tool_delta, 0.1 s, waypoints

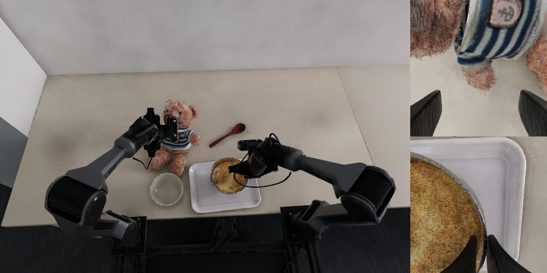R 159 850 291, -8 100 1, 99 8 6, 8. L -177 798 433, -8 88 46, 2 46 -89, 69. Camera 945, 1 89 46, 100 -1 0

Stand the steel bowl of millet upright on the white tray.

R498490504505504497492 L500501500499500500501
